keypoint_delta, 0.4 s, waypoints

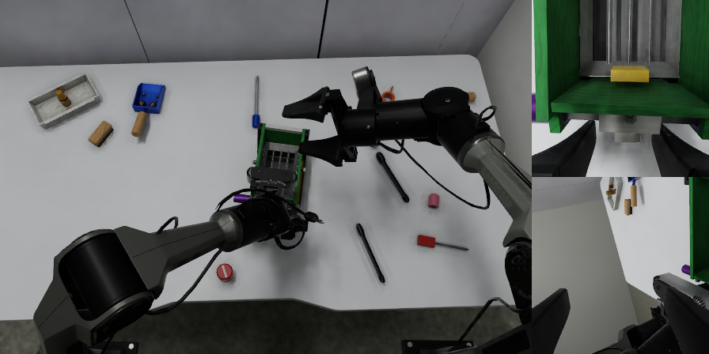R 50 604 346, -91 37 17, 33 91 -25, 81. L 1 811 255, 4 97 25, 99 -1 -13, 51. Camera 853, -1 92 40, 100 1 0

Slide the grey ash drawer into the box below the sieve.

R500500500499496501501504499 L500480494498499500507500500
